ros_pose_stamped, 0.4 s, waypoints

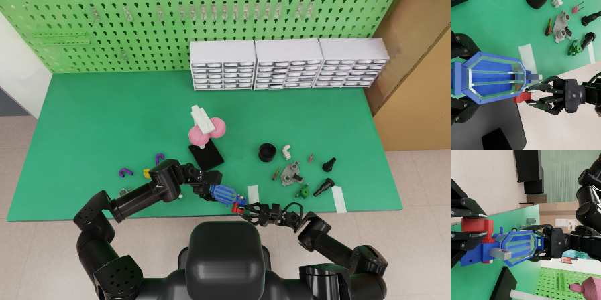R 320 -74 77, 22 95 -20, 97 -22 1, 21. L 392 36 110, -13 -56 -82, -97 22 0, 56. Camera 28 -7 1248, 45 0 -89, 0 -100 0
right_pose: {position: {x: 0.3203, y: -0.0740, z: 0.0774}, orientation: {x: -0.605, y: -0.486, z: -0.496, w: 0.389}}
right_gripper: {position: 0.0205}
left_pose: {position: {x: 0.3922, y: 0.0359, z: 0.1101}, orientation: {x: 0.594, y: -0.746, z: 0.188, w: 0.235}}
left_gripper: {position: 0.0560}

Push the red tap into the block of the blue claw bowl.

right_pose: {position: {x: 0.3208, y: -0.0717, z: 0.0864}, orientation: {x: -0.666, y: -0.535, z: -0.408, w: 0.322}}
right_gripper: {position: 0.0061}
left_pose: {position: {x: 0.3924, y: 0.0358, z: 0.1102}, orientation: {x: 0.594, y: -0.746, z: 0.187, w: 0.236}}
left_gripper: {position: 0.0431}
